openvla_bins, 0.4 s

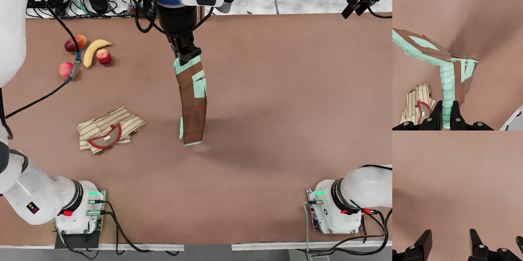R 468 -354 698, -14 37 92, 92 -30 26, 50. L -34 -177 570, 1 35 94, 58 77 -29, 12. Camera 1036, -2 -36 -93

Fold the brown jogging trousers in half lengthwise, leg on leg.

46 157 119 153 75 70 141 93 93 124 126 101 59 1
